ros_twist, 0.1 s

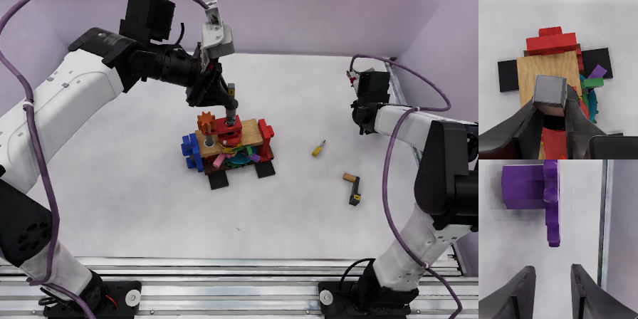R 451 -432 63, 52 -57 -63, 1 -74 68, 22. L 372 12 263, 11 -89 -44, -99 -13 2, 14. Camera -2 3 704, 46 -3 -89, 0 -100 3

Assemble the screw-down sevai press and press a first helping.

right_twist: {linear: {x: 0.000, y: 0.000, z: 0.000}, angular: {x: 0.00, y: 0.00, z: 0.00}}
right_gripper: {position: 0.022}
left_twist: {linear: {x: -0.008, y: 0.000, z: -0.020}, angular: {x: 0.03, y: -0.01, z: -0.02}}
left_gripper: {position: 0.000}
